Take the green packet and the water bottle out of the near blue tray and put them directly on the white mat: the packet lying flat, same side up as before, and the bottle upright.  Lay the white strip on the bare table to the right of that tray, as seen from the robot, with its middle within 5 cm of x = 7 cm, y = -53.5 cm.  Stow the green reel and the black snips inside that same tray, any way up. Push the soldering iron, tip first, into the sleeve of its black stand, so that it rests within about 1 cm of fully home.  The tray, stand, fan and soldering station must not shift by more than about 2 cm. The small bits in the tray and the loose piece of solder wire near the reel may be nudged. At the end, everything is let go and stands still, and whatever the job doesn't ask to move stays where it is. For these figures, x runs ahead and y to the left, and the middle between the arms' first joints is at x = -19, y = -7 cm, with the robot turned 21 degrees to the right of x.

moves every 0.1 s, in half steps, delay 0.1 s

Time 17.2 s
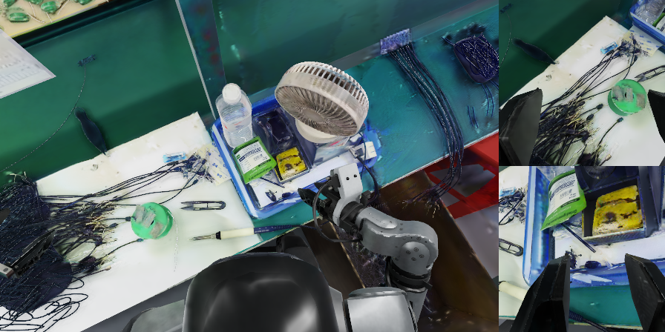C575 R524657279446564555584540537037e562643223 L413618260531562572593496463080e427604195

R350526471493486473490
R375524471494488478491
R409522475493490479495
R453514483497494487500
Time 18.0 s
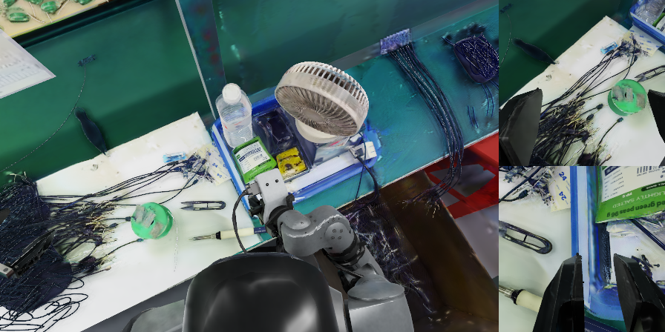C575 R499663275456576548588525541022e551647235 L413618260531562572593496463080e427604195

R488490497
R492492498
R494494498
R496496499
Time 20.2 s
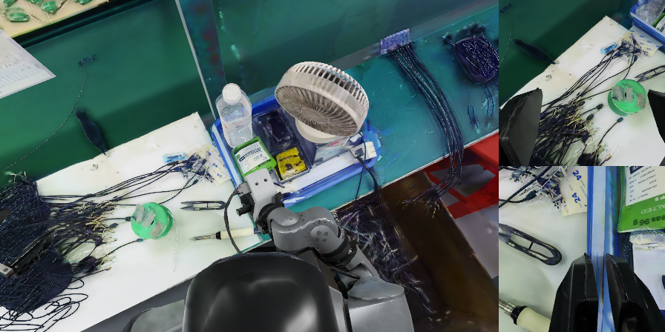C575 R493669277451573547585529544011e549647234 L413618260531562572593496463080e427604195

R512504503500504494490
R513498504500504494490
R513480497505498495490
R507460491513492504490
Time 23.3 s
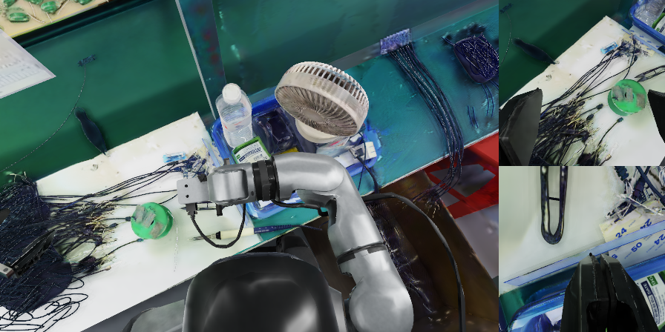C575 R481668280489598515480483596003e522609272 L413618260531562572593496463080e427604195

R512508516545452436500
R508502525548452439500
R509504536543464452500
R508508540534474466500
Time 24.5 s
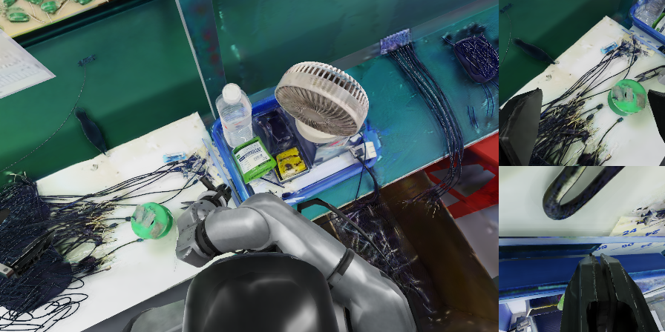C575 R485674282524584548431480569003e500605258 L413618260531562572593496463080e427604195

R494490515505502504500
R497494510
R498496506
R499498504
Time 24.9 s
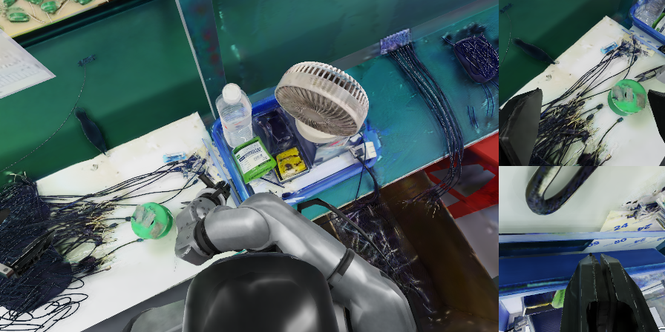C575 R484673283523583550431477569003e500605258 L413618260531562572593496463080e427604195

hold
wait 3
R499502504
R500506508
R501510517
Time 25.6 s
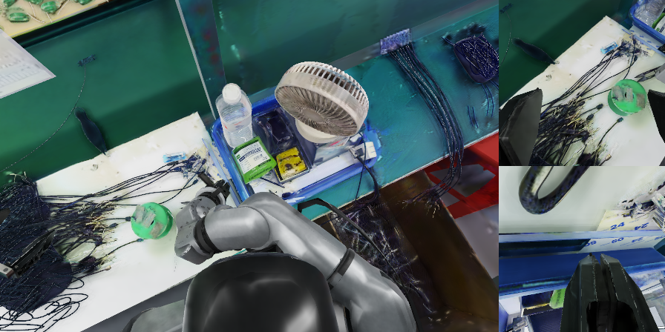C575 R484673284522583550432476569003e500605258 L413618260531562572593496463080e427604195

R504516522
R504518522
R504518522
R506516516
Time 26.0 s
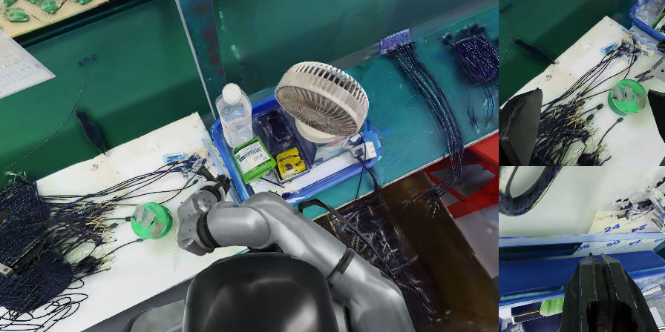C575 R484675288522583550432476569003e501607258 L413618260531562572593496463080e427604195

R505516512
R501514504
R497510503
R491506495498500501500
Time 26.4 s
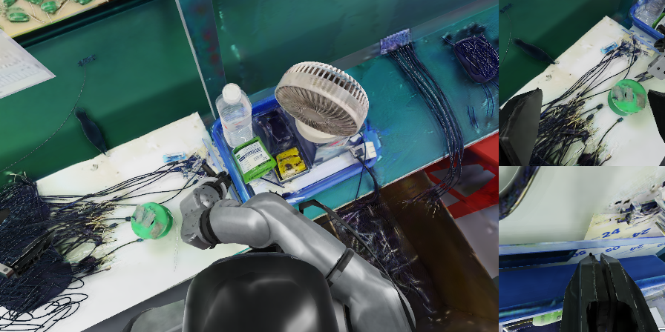C575 R484677290522583550432476569003e501609258 L413618260531562572593496463080e427604195

R488504492496500505500
R485502487495500505500
R483500487495500505500
R488484490
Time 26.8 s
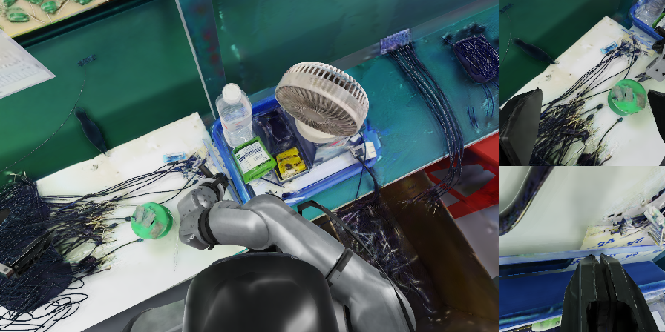C575 R482678289520585549433476570003e501609258 L413618260531562572593496463080e427604195

R493468490
R501470482487518517500
R507482475475536530500
R507492469464552546500
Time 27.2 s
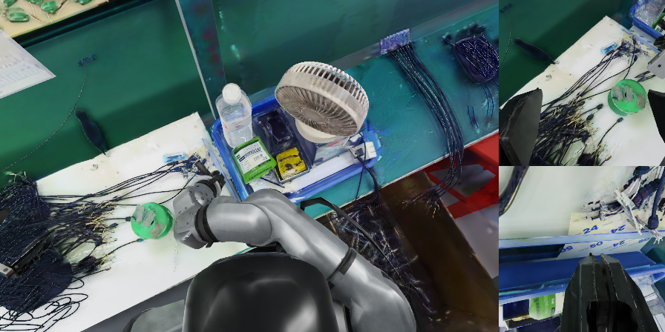C575 R481672289517587546438473574003e502605260 L413618260531562572593496463080e427604195

R501498461458558553500
R497496458455562558500
R491492456457562559500
R489488457456560560500
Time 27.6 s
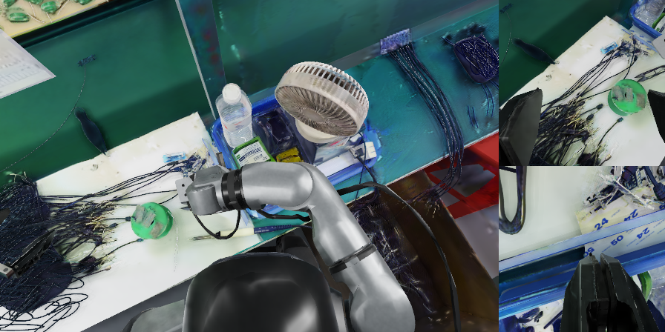C575 R483672286501597522479478595003e516606270 L413618260531562572593496463080e427604195

R483484458458560563500
R480478461460558563500
R479472463460558563500
R479470471469560558505e584560476
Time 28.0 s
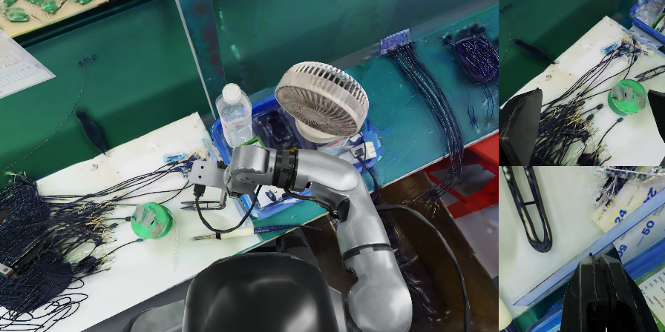C575 R484672281473596504522502598003e533617273 L413618260531562572593496463080e427604195

R479470480479562552505e571566462
R477474485500564537508
R479476494515566527507
R482478505535570508511
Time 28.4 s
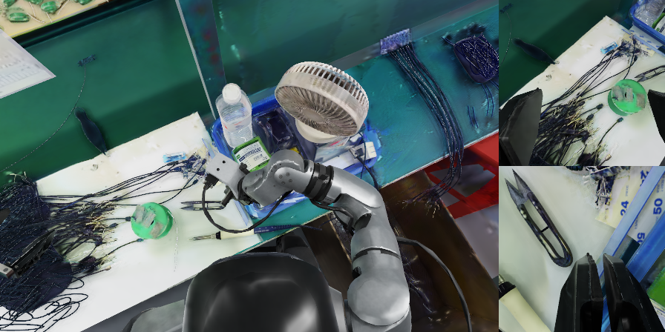C575 R483672279453588513556517581008e544629266 L413618260531562572593496463080e427604195

R482480512544572498508
R486484513542560491509e446554441
R493486510536548491505e450540449
R496488507522526496500
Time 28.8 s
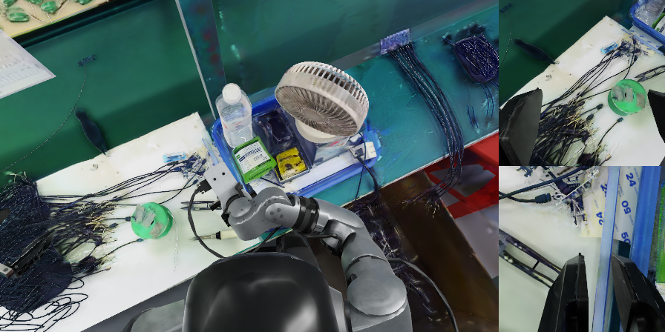C575 R482671281469582549583499555020e540639256 L413618260531562572593496463080e427604195

R495490503510512501500
R493492494
R489492489
R487492486498498506500
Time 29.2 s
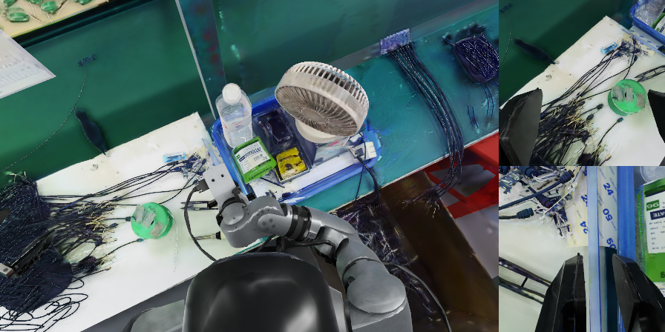C575 R483671283476578558588492547021e537641253 L413618260531562572593496463080e427604195

R489492487498498506500
R490494491498496506500
R491494493
R495498496
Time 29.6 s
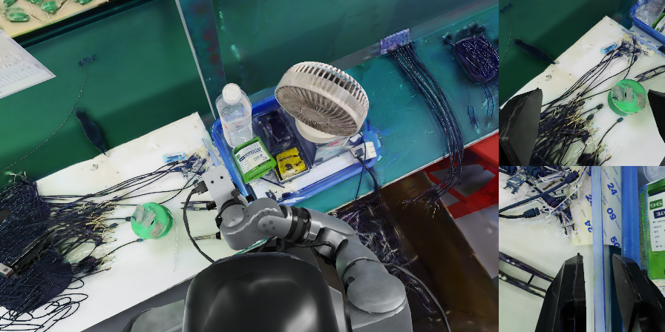C575 R482670282475578557588494547021e537642253 L413618260531562572593496463080e427604195

hold
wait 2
R495500496498490499500
R490500493499480498500
R479498486495456495505
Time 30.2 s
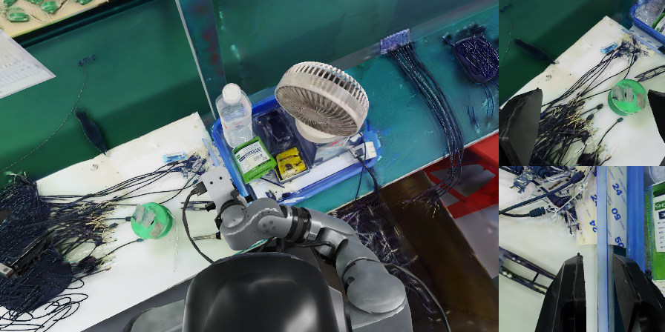C575 R481670281472578556586495550021e537641254 L413618260531562572593496463080e427604195

R474498482493440494505
R472502475492428492506
R470504473490426491500
R471504471489426489506
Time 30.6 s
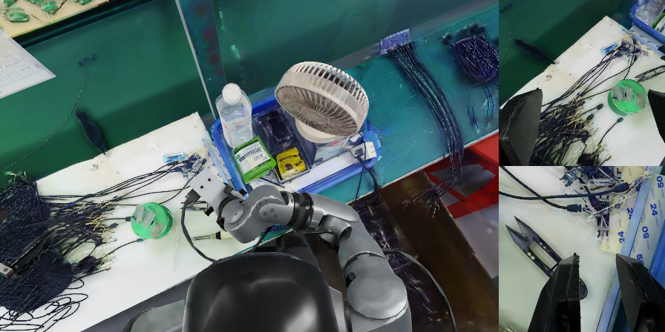C575 R475668278456580541563494578027e537635260 L413618260531562572593496463080e427604195

R474506474489428489500e482452541
R477506477491430489506e480450536
R477504485493430490500
R480502490494442492500
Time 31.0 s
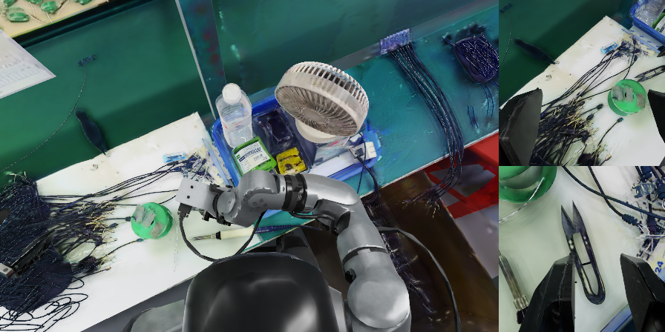C575 R469668272448584512521499598033e534627268 L413618260531562572593496463080e427604195

R487504496496456493500
R493504502499478498500
R497500512502494501500
R497498512
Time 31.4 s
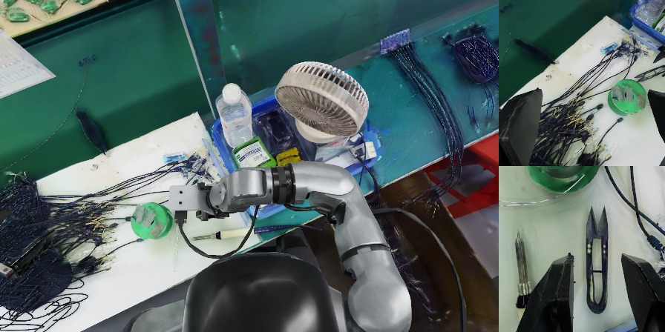C575 R468669269450586496495502600034e531619272 L413618260531562572593496463080e427604195

R496494513
R497496512
R497496512
R497496512
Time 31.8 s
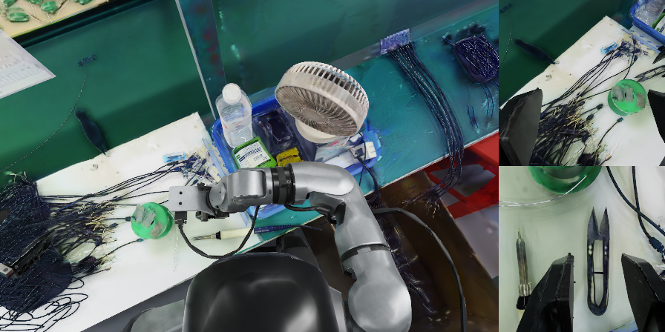C575 R467669269450586496495502600034e531619272 L413618260531562572593496463080e427604195

R498496508
R498496506
R499496504
hold
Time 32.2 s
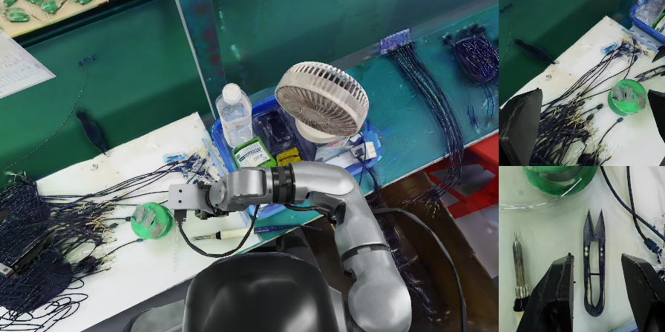C575 R467669270449586497496501600034e531619272 L413618260531562572593496463080e427604195

hold
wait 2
R498508499
R496516499
R488534499
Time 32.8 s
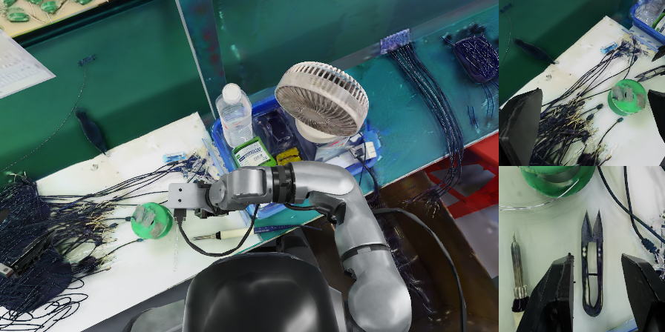C575 R467669271449586498497501600034e531620272 L413618260531562572593496463080e427604195

R485550494
R487550494
R494542498
R497528495499498498495
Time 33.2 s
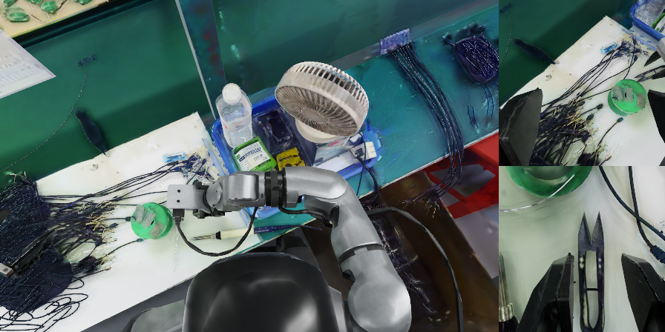C575 R465675271449586498497501600034e529622270 L413618260531562572593496463080e427604195

R500520494499498498495
R500514492498498499476
R502508494500498500479
R502506494500498500488
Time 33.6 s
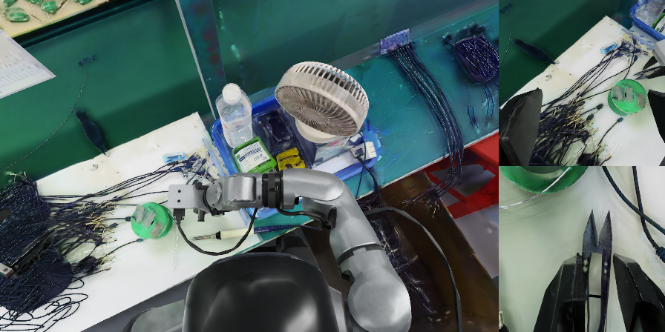C575 R464678272449586498497501600021e528623269 L413618260531562572593496463080e427604195

R502506492500498500489
R500506492500498500489
R499506489498498499489
R502496494
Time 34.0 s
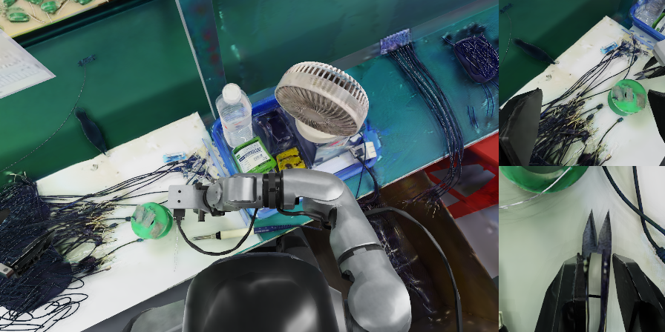C575 R464678272449586498497500600021e528623270 L413618260531562572593496463080e427604195

R502486494
R502460494
R499434496
R499434498
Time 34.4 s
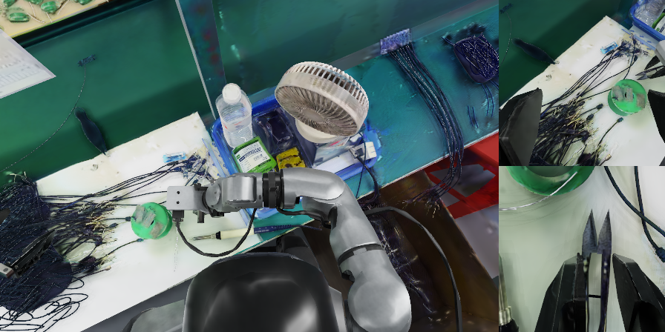C575 R464674271449586498496500600021e528621270 L413618260531562572593496463080e427604195

R499446496
R499468498
R501484498
R500494500e501506498
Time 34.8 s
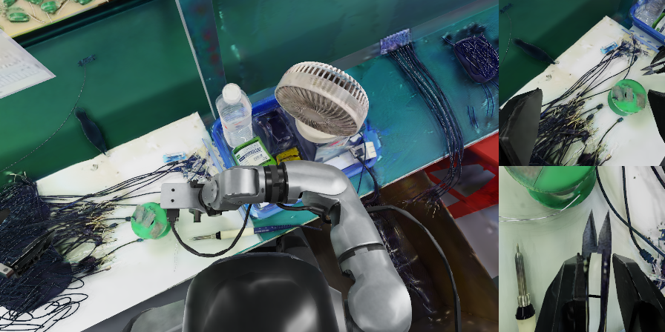C575 R464667270449586497496501600021e528618272 L413618260531562572593496463080e427604195

R500494500
R501496502
R498494499
R498496499
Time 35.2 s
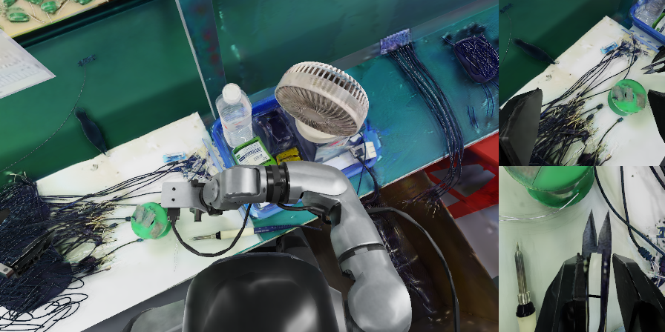C575 R464666271449586497497501600021e528619271 L413618260531562572593496463080e427604195

hold
hold
hold
hold
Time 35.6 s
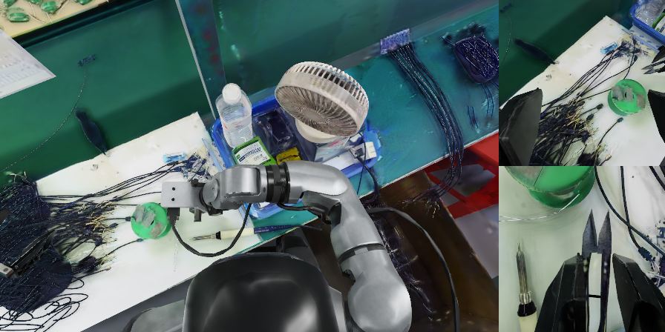C575 R464666271449586497497501600021e529618272 L413618260531562572593496463080e427605195

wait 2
R524492496505490497490 L514514508501504498500
R547484494508480492490 L529526516501510498500
R594486499511478491490 L561556534502522494487
R626496504509482490490 L587580547502532492487
R645504507504482495490 L603596556501538490483
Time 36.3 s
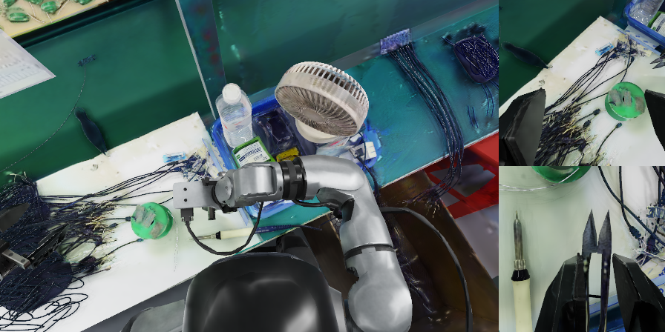C575 R475663273453588499489495599021e537615273 L419624263536561570590496457072e427608196

R639506501499476498490 L609602557499538489489
R626512508493468504490 L611602556498538491485
R614520509485460508490 L614602554498540491490
R579538507485464508490 L616598547497540497485
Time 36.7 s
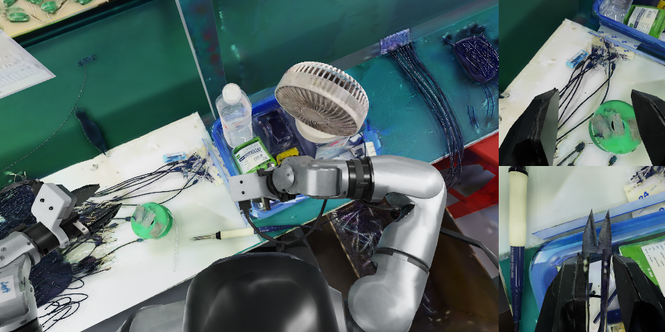C575 R500664276454588492477497597021e559608270 L436640274553558562579492439052e425615202

R551552504490474506490e528528473 L614596538493538504489
R525556501495488503490e506538485 L613592525487534517484e485502577
R513548504 L620586517484536527490e490504587
R504530507 L624580503480536536485
